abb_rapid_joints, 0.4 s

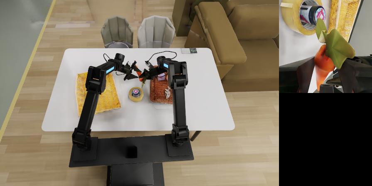R joints 3 143 103 -41 -55 -5, 462 -78 145, 0 84 -55, -20 54 82, 40. L joints -19 153 119 -27 53 -50, 492 -58 146, -1 -83 -55, -33 53 -79, 50. Camera -145 -32 1052, 47 -2 -88, -5 -100 0
T_ROB_R: MoveAbsJ [2.9,143.2,103.1,-40.9,-55.3,-5.5], vmax, fine, tool0;
T_ROB_R: g_MoveTo 40.2;
T_ROB_L: MoveAbsJ [-18.7,152.9,118.8,-26.7,52.7,-49.7], vmax, fine, tool0;
T_ROB_L: g_MoveTo 49.6;

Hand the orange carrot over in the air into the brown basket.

T_ROB_R: MoveAbsJ [1.3,138.1,98.7,-42.3,-52.3,-5.1], vmax, fine, tool0;
T_ROB_R: g_MoveTo 0.0;
T_ROB_L: MoveAbsJ [-16.5,150.0,116.6,-30.4,53.8,-46.0], vmax, fine, tool0;
T_ROB_L: g_MoveTo 50.2;
